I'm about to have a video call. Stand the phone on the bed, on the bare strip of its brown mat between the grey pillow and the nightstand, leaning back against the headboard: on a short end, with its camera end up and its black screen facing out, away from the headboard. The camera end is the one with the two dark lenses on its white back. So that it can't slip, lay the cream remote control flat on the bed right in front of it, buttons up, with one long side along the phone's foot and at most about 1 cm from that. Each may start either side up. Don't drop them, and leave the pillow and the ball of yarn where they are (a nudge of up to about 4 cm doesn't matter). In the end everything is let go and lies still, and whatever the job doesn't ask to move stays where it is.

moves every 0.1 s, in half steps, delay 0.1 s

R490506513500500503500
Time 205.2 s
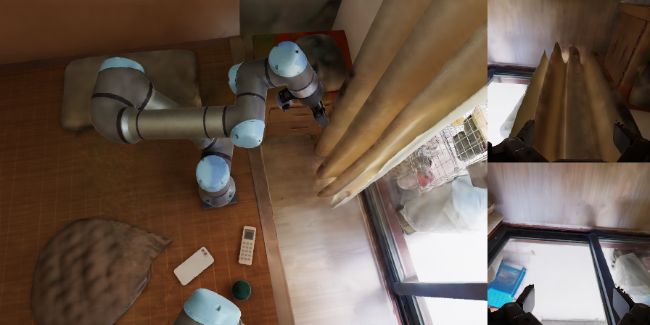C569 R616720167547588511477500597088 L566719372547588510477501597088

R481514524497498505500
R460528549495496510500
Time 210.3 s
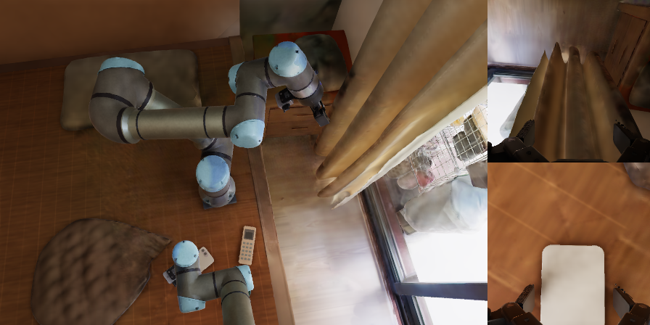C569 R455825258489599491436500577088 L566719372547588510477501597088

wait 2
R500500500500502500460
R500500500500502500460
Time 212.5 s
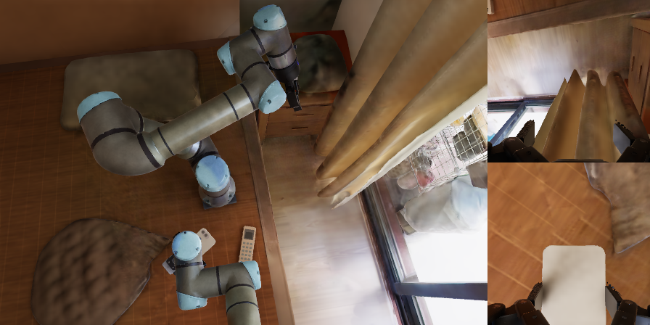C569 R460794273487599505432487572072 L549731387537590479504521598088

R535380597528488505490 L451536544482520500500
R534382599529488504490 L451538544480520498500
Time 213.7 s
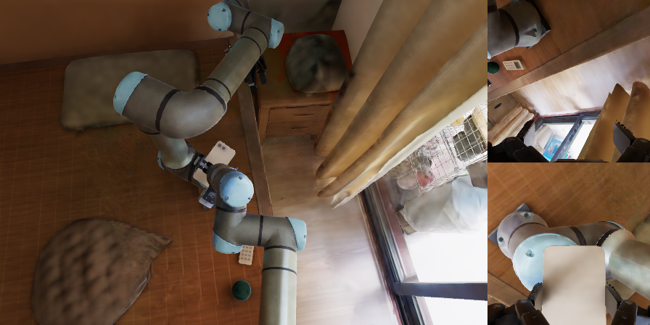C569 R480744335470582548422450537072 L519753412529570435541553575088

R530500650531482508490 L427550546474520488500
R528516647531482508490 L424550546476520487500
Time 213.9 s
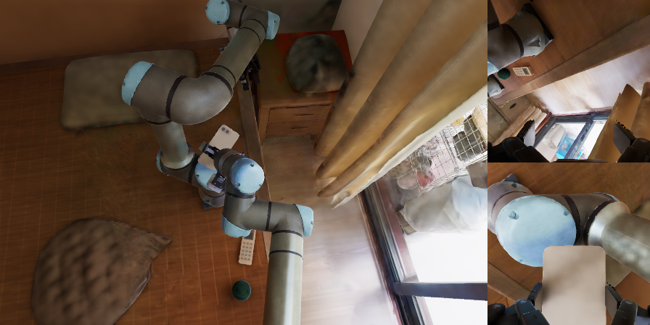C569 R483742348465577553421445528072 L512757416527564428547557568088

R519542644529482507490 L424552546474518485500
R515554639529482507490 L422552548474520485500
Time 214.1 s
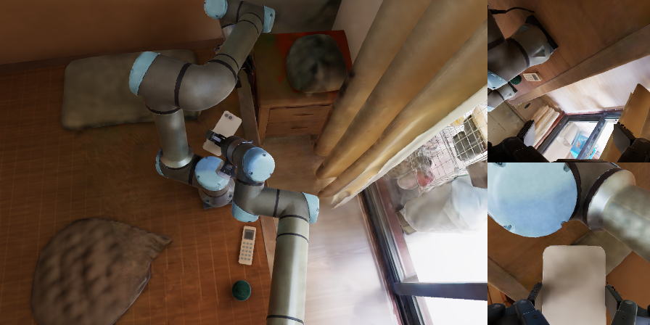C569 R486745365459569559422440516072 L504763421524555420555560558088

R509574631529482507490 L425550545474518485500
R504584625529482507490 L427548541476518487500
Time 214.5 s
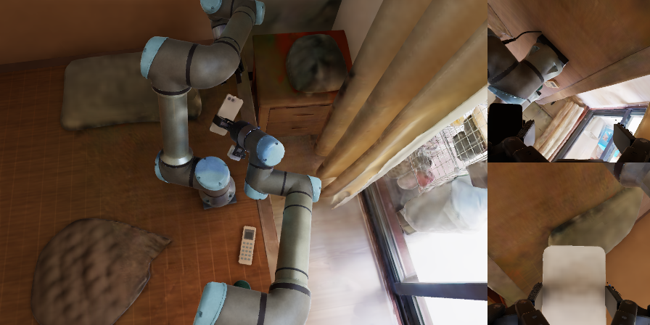C569 R487760388450556566423436496072 L491772428518540410566563541088

R488614597534486506490 L462536495485510492500
R482616594534486506490 L475532482489506493500
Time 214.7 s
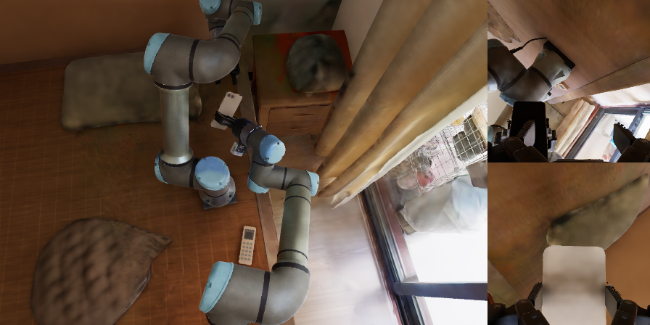C569 R486767395447550568425435488072 L488774429517536408569562537088

R479612571531490505490 L491524468495504497500
R475600558527492504490 L497520466
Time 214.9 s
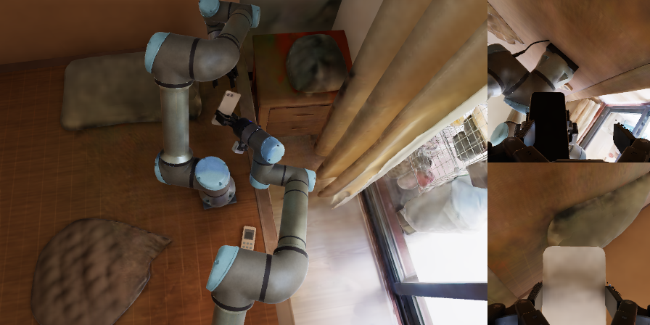C569 R485778403443542571426436479072 L486777427516533407571562534088

R479576534521494503490 L501514470
R482558525517496501490 L503508476
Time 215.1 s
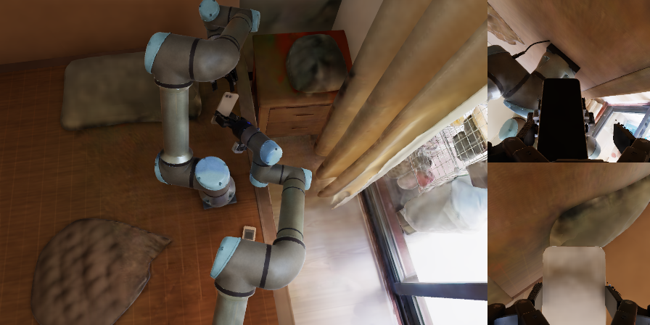C569 R482788408441534573428437471072 L486779423515532406571562533088

R489530512510498502490 L502504487
R494512505 L502500493
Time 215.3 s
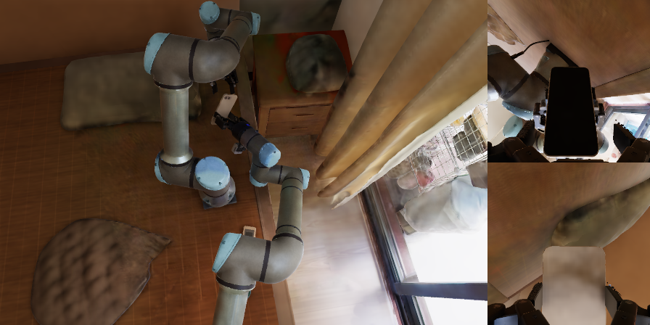C569 R482791409440532573428438468072 L486780422515532406571562533088

hold
R497496500
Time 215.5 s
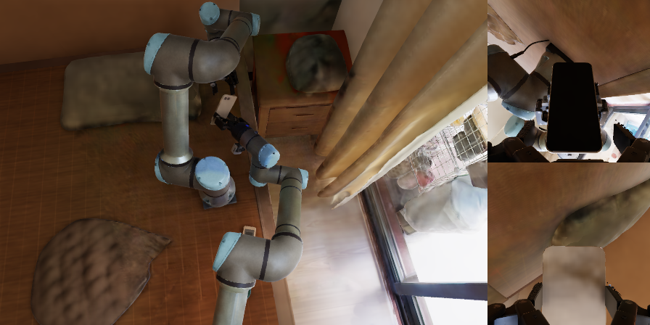C569 R481792410440531574429438467072 L486780422515532406571562533088

R497496500
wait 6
L501504492
L503506482
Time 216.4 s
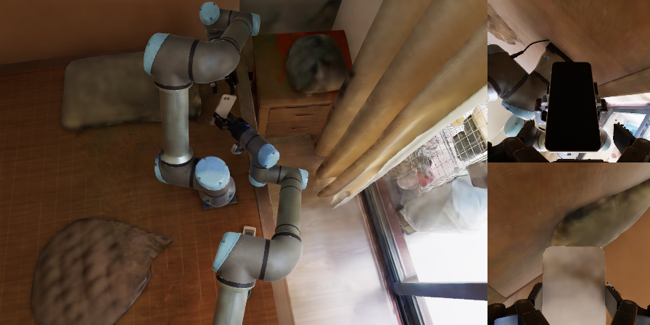C569 R481792410440531574429438467072 L486780421515532407571562533088

L504512468
L506514461
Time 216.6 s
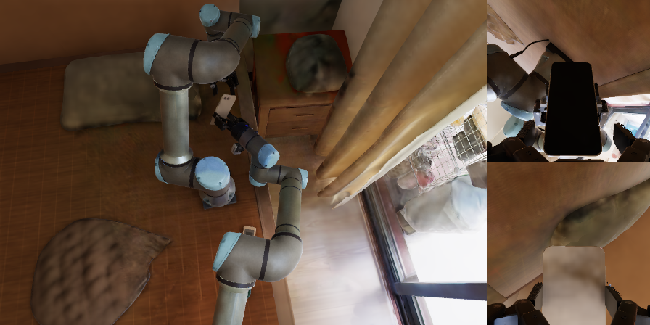C569 R481792410440530574429438467072 L486780419515532407571562533088

L505514459
L506512464
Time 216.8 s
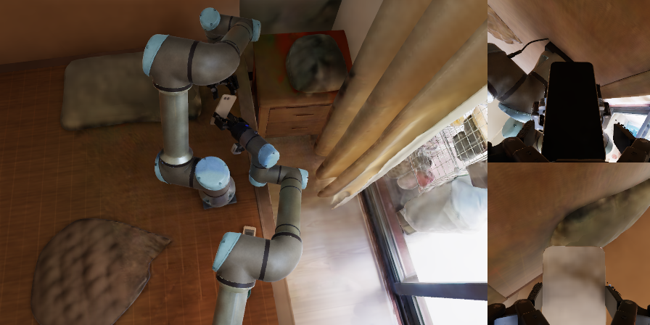C569 R481792410440530574429438467072 L487782416515532407571562533088

L504508473
L503508482
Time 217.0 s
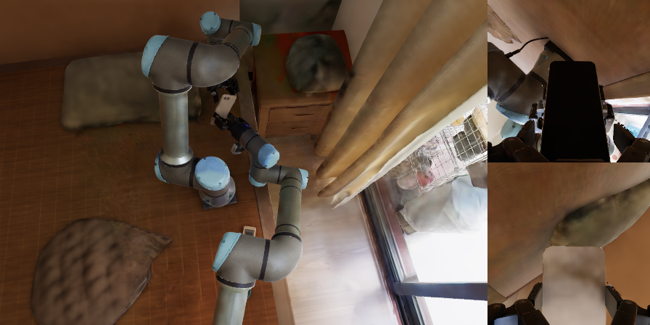C569 R481792410440530574429438467072 L487783413515532407571562533088

L501504492
hold
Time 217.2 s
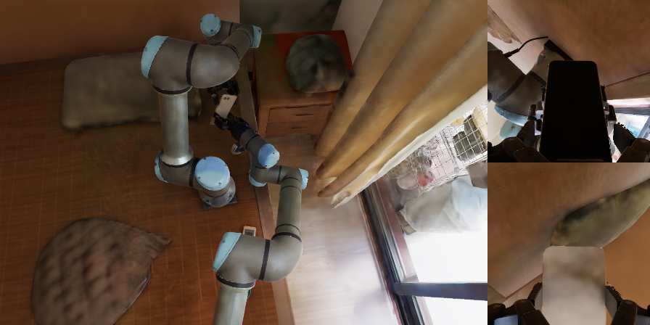C569 R481792410440530574429438467072 L487783411515532407571562533088

hold
hold
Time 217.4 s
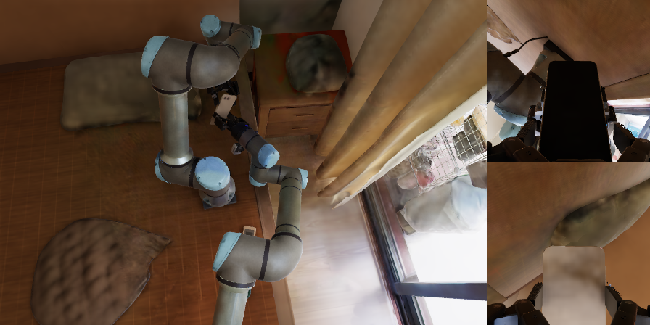C569 R481792410440530574429438467072 L487783411515532407571562533088

L500500500500500500460
L500500500500500500460
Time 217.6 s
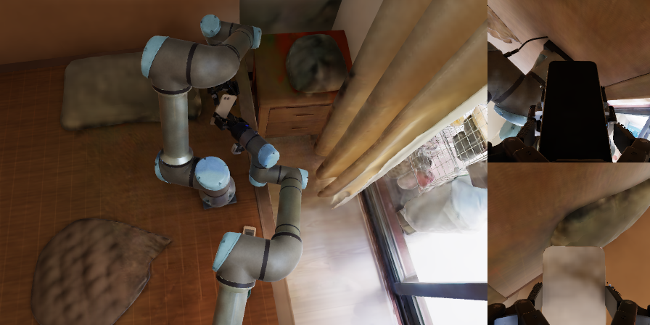C569 R481792410440530574429438467072 L487783411515532407571562533087

L500500500500500500460
L500500500500500500460
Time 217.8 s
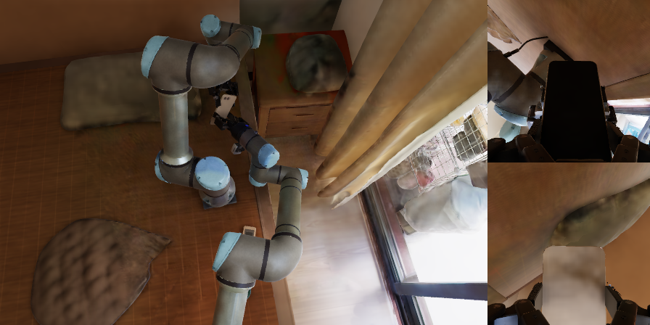C569 R481792410440530574429438467072 L487783411515532407571562533072

L500500500500500500460
L500500500500500500460
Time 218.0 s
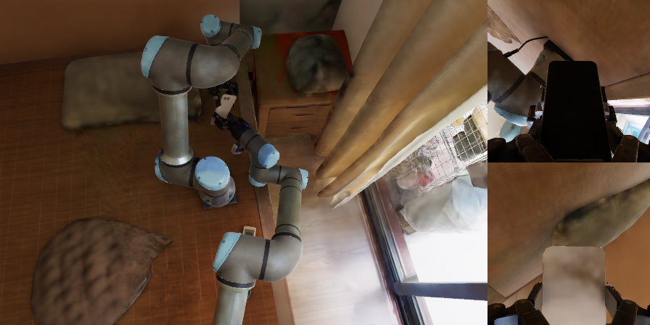C569 R481792410440530574429438467072 L487783411515532407571562533072

hold
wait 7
R500500500500500500516
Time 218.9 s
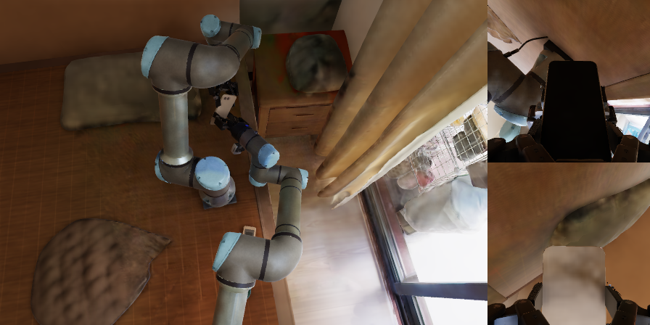C569 R481792410440530574429438467072 L487783411515532407571562533072

R500500500500500500516
R502500499500500500516
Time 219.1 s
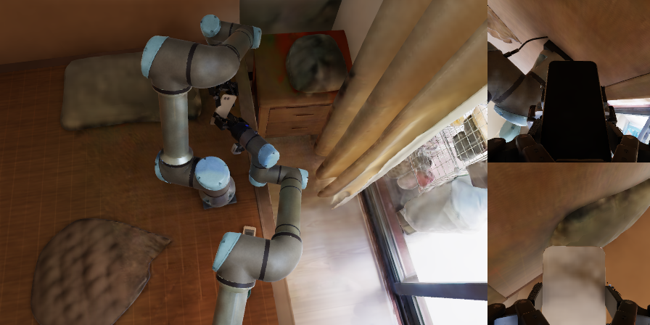C569 R481792410440530574429438467074 L487783411515532407571562533072

R502500499499500498511
R512496487 L500500503
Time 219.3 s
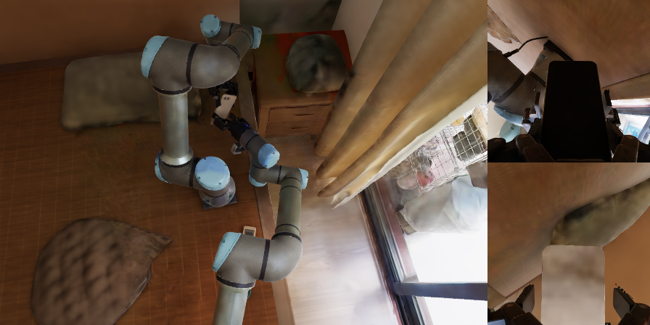C569 R481792410440530574429438467088 L487783411515532407571562533072

R523492475 L497500505
R541482452 L490502519
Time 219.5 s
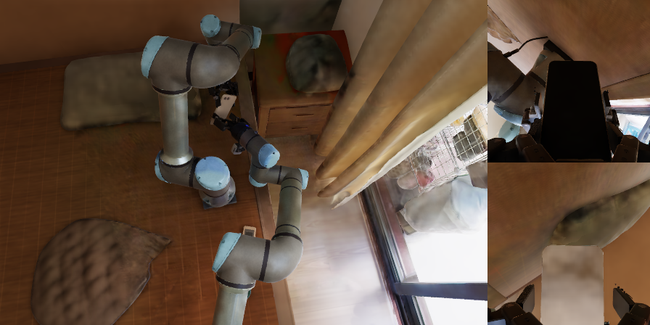C569 R482791408440531574428438467088 L487783411515532407571562533072

R552476440 L482506531
R555474435 L480512557506486510490
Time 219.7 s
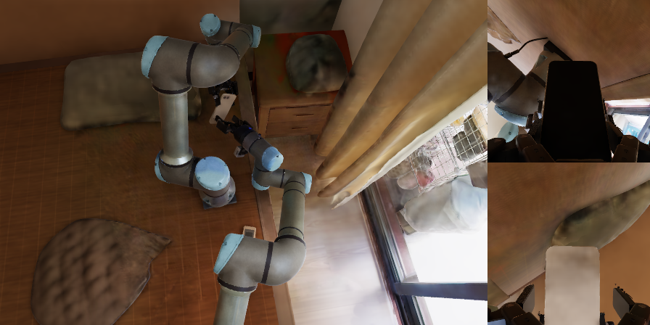C569 R485790404440531574428438467088 L487783413515532407571562533072

R552476440 L480516572513472518490
R538482458 L485518591520450530490
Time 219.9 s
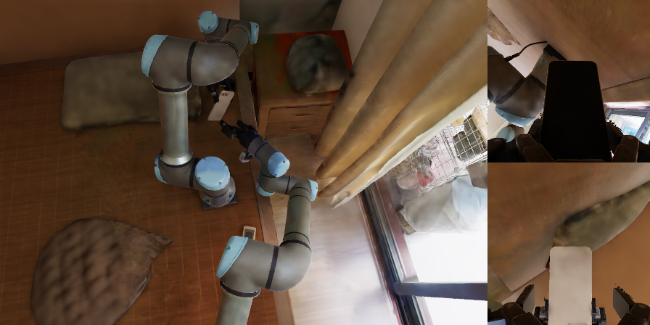C569 R490787398440531574428438467088 L485784418518535408568563537072

R528486468 L492516599523438536490
R512494487 L494512605524428540490
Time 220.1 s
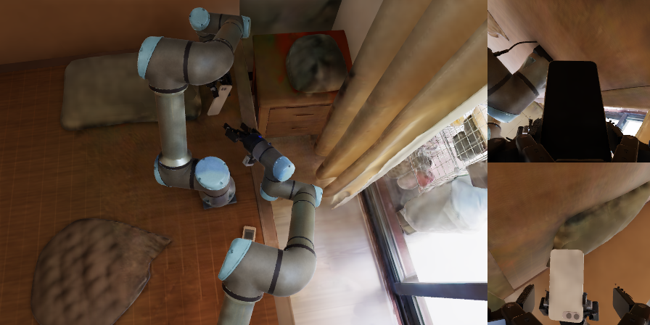C569 R494785394440531574428438467088 L483787428532545417549567555072

R508498494 L493506606525428539490
L489506611524428537490
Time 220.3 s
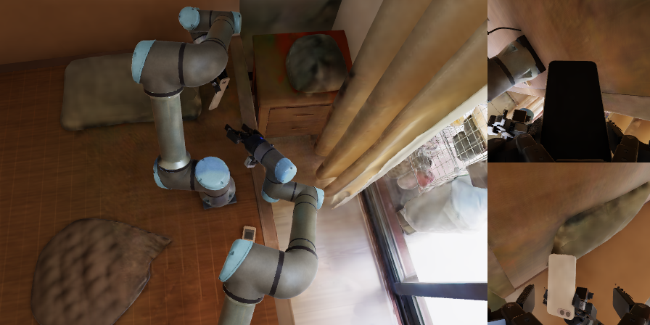C569 R495785393440531574428439467088 L483787438543556429527567569072

L488506613522428539490
L483506616522428539490
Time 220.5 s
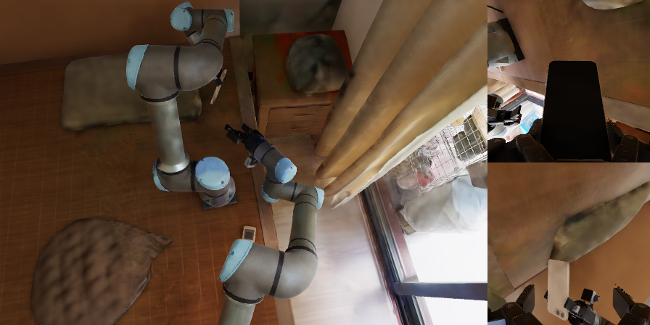C569 R495785393440531574428439467088 L482788445549564441508564576072

L480502616522428539490
L477500619521426537490
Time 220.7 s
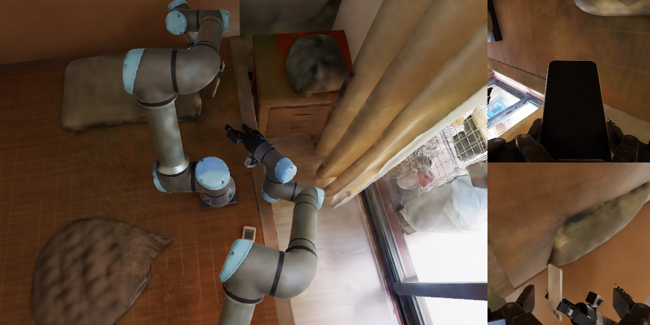C569 R495785393440531574428439467088 L481788456552574457483558579072

L477500619521426534490
L475500619522424532490
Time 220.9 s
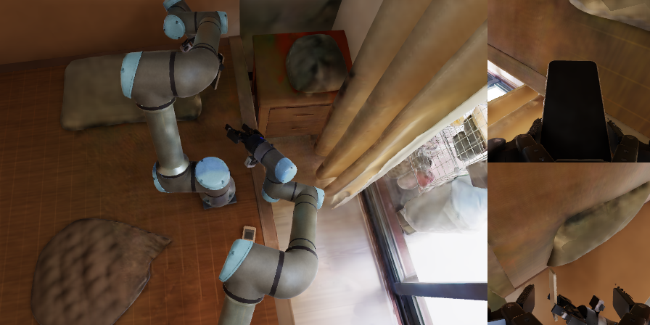C569 R495785393440531574428439467088 L479789467551582474458550576072

L473498617523424530490
L475498616522424529490
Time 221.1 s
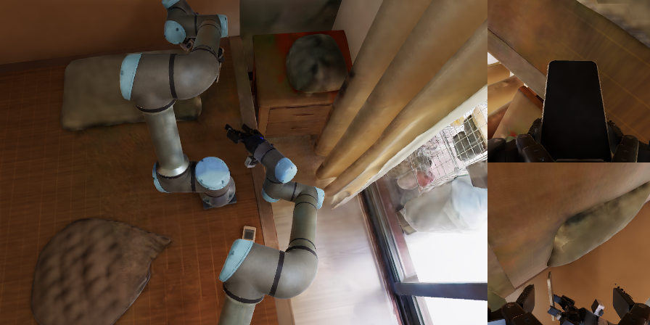C569 R495785393440531574428438467088 L477789477546588492437539567072

L474498614525424529490
L470502610526424528490
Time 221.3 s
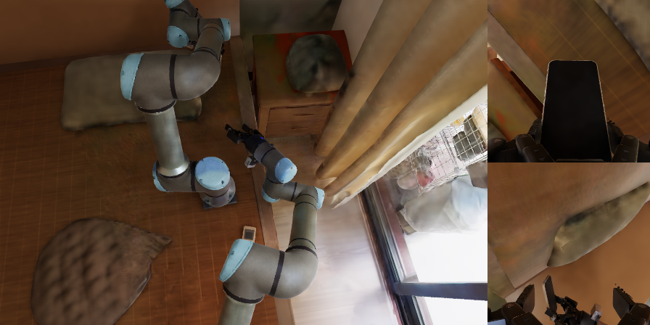C569 R495785393440531574428438467088 L474788488538592508419528552072

L466508605526424528490
L463510602526424525490
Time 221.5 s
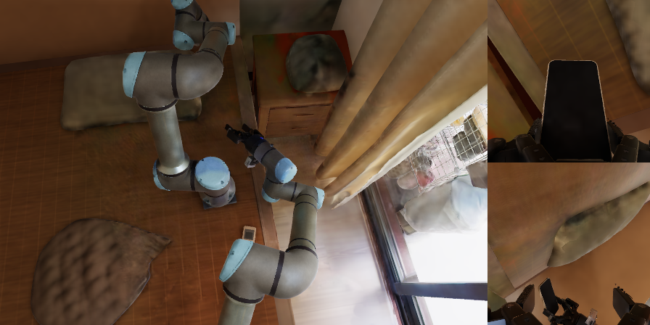C569 R495785393440531574428438467088 L472788498526594524407517533072

L462514600528424524490
L465526595525438518490
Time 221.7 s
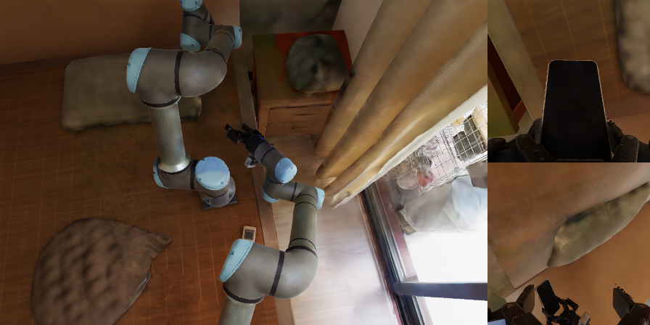C569 R495785393440531574428438467088 L468789507511592536401507511072

L473538591522454513490
L481544571511478507490
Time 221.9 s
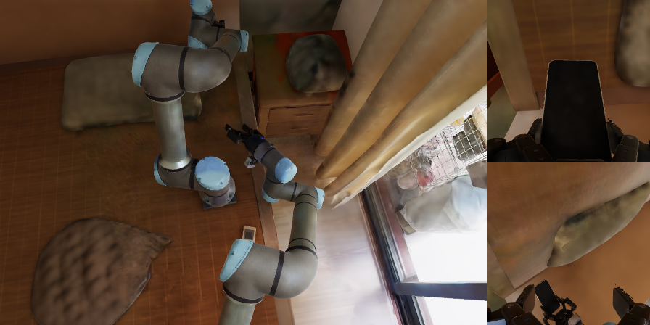C569 R495785393440531574428438467088 L465791515498589545400502492072

L488542554505490503490
L494526526
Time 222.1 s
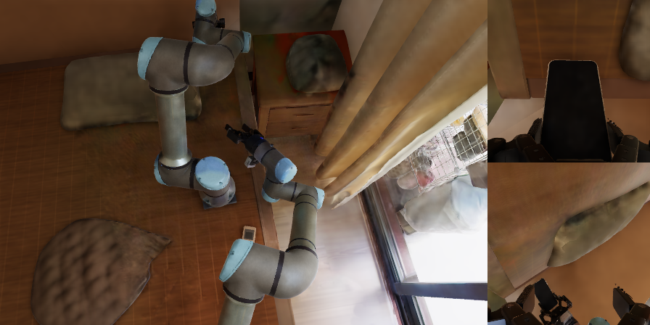C569 R495785393440531574428438467088 L464796522493588547401500485072

L498512513
hold
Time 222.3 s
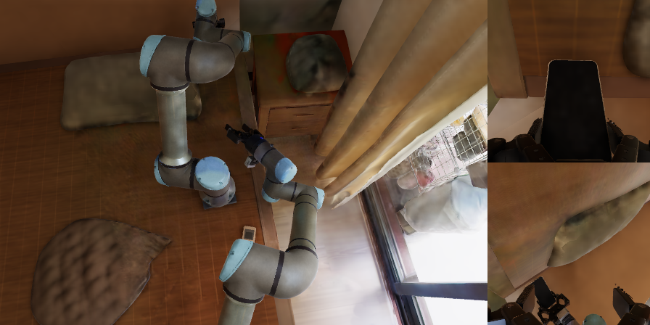C569 R495785393440531574428438467088 L464798524493588547401500485072

hold
L496504511
L495510522
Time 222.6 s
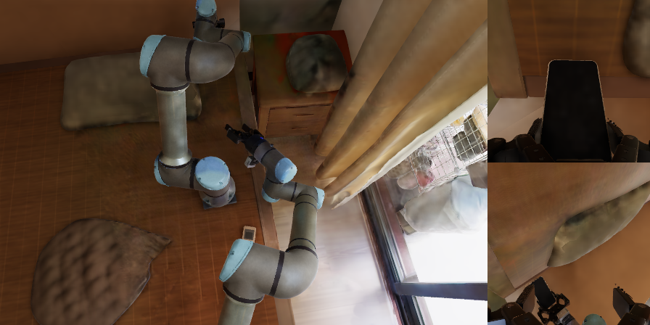C569 R495785393440531574428438467088 L464798524493588548401500485072

L493518532497500500490
L493520535
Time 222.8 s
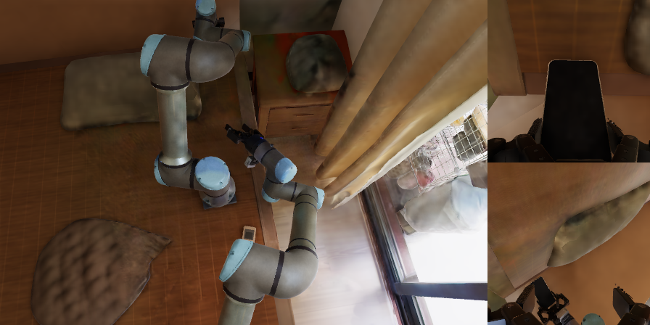C569 R495785393440531574428438467088 L463798526493588548401500485072

L495520531
L495518525497500500490
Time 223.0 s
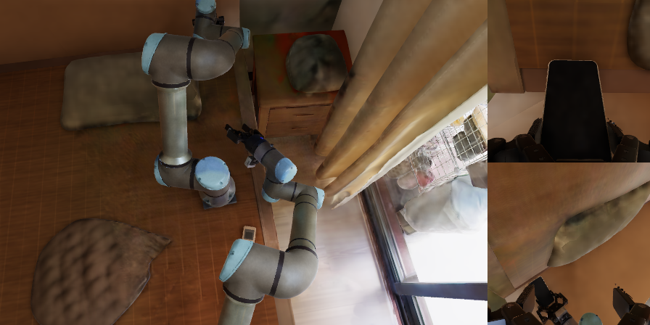C569 R495785393440531574428438467088 L463800530493588547401500485072

L497516515
L496512511
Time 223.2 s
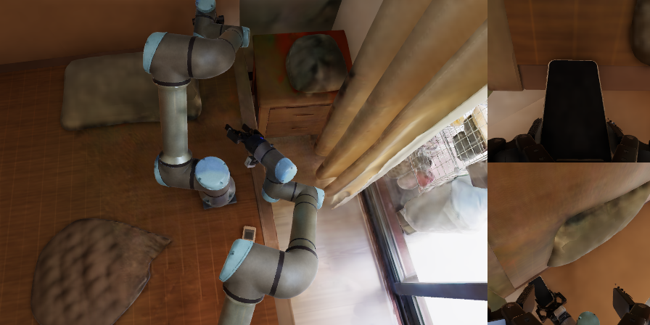C569 R495785393440531574428438467088 L462801532493588546401500485072

L498508504
L500506503
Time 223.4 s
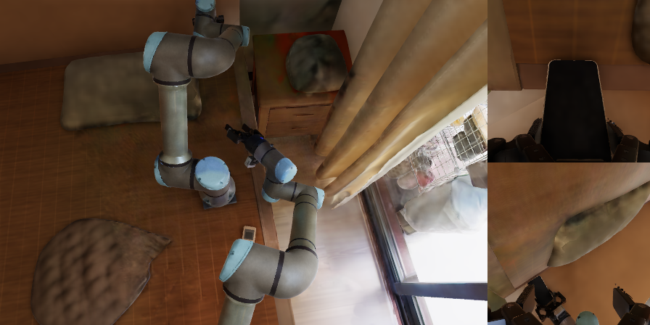C569 R495785393440531574428438467088 L462802532493589546401500485072

hold
hold
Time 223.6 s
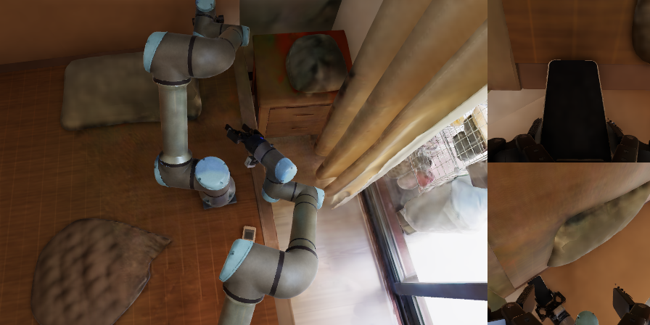C569 R495785393440531574428438467088 L462802533493589546401500485072

hold
hold
R510490494 L500500500500500500516
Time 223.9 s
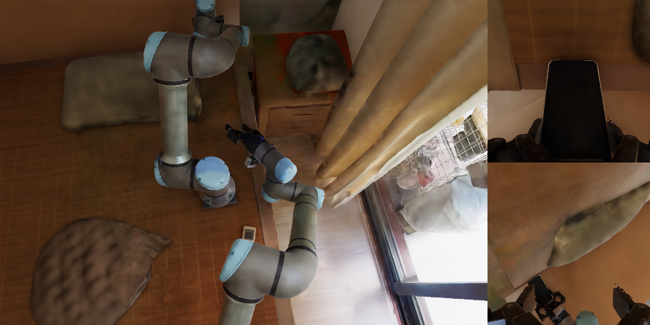C569 R495785393440531574428438467088 L462803533493589546401500485072

R521478490498502501500 L500500500500500500516
R542454478497506500500 L500498500500500500516
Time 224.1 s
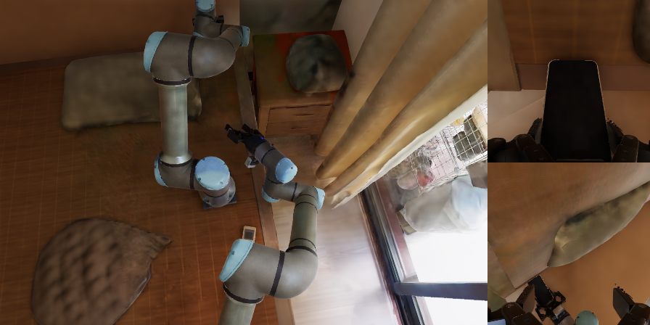C569 R496784392440531574428438468088 L462803533493589546401500485076

R552436472497508500500 L499498498500500500512
R574416458496510498500 L502482493
